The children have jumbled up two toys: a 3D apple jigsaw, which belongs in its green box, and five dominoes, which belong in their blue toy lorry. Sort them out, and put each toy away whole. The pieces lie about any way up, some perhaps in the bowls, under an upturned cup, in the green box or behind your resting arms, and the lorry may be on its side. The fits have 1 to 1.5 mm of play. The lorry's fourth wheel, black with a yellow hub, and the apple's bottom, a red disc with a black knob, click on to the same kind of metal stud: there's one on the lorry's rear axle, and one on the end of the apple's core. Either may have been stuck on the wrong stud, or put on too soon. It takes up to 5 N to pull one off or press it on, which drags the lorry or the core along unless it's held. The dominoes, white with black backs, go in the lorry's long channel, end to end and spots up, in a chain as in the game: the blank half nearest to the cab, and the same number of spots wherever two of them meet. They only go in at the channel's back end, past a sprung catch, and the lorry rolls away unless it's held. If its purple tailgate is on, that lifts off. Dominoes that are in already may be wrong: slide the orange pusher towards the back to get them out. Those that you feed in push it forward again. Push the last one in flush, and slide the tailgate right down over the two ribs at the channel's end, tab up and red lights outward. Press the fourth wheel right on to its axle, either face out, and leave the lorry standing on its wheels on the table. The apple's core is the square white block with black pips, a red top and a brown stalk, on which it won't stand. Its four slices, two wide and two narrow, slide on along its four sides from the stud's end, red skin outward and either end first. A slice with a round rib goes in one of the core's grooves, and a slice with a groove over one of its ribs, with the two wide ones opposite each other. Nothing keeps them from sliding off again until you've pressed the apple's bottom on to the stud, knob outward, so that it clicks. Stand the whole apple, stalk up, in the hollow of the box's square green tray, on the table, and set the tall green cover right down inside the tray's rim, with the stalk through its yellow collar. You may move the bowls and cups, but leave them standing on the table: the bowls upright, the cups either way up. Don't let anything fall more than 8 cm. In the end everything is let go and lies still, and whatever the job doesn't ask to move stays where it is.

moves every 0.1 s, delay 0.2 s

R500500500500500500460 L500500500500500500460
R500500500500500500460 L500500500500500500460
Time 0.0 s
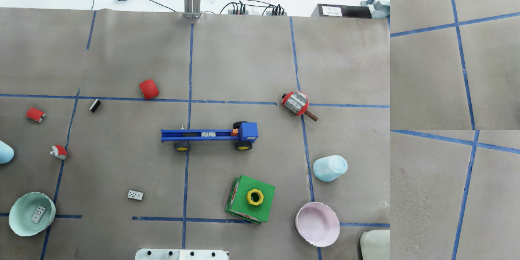C570 R693663298501600496599500516088 L286649309497600496599502484088

R500500500500500500460 L500500500500500500460
hold
R500500500500500500460 L500500500500500500460
R500500500500500500465 L500500500500500500465
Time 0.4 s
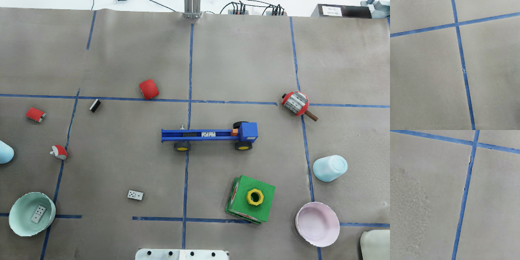C570 R693663298501600496599500516069 L286649309497600496599502484068

R500500500500500500478 L500500500500500500478
R500500500500500500479 L500500500500500500479
R500500500500500500487 L500500500500500500489
hold
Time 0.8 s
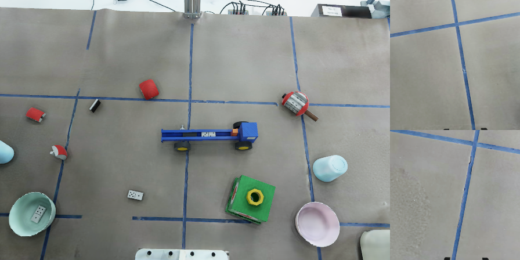C570 R693663298501600496599500516034 L286649309497600496599502484033

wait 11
R495500502500499500500
R482501508499495498500
R460502516498490496500
R431503524498484494500
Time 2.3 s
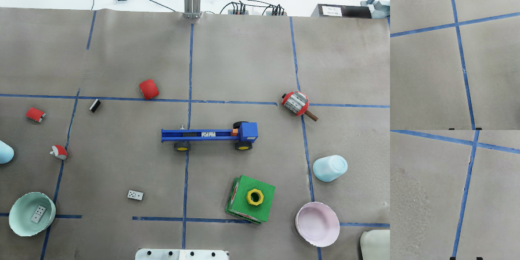C570 R692663299501600496599500516026 L286649309497600496599502484026

R401505528497477493500
R370507526497471492500
R391506519498476494500
R370508511498473495500
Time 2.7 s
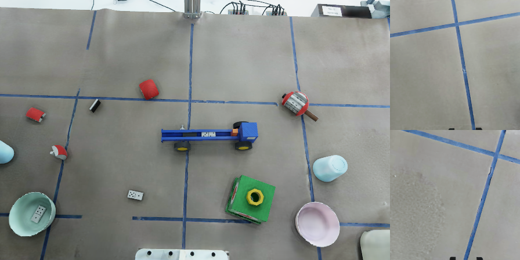C570 R678664304506600495596496528026 L286649309497600496599502484026

R350509498498469496500
R377507495499475497500
R355507481499471498500
R392504481500479499500
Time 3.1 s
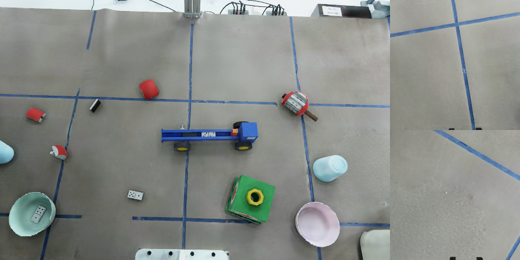C570 R648666308512599495587492549026 L286649309497600496599502484026

R370503466500474501500
R401501471500481501500
R378498454500476503500
R407498462500482502500
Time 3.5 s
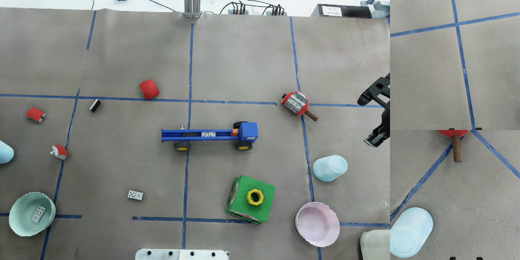C570 R617668305514599497575491566026 L286649309497600496599502484026

R387494445500478504500
R376489429499475506500
R399489439499480506500
R395484428499478507500
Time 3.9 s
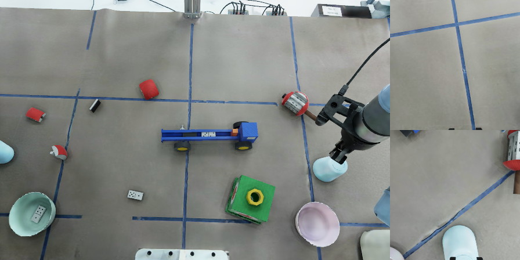C570 R591667295513599499562493578026 L286649309497600496599502484026

R400480423499479508500
R406477421499480509500
R418477426499483509500
R439480441499487507500
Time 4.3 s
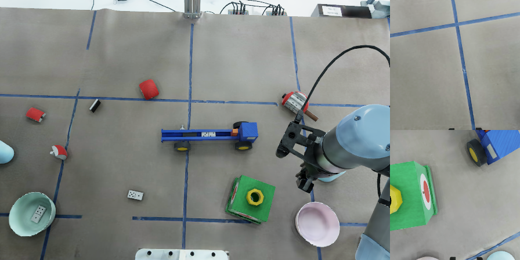C570 R565664279507600500547496588026 L286649309497600496599502484026

R460486460499492505500
R477491476499495503500
R488495488500497502500
R494497494
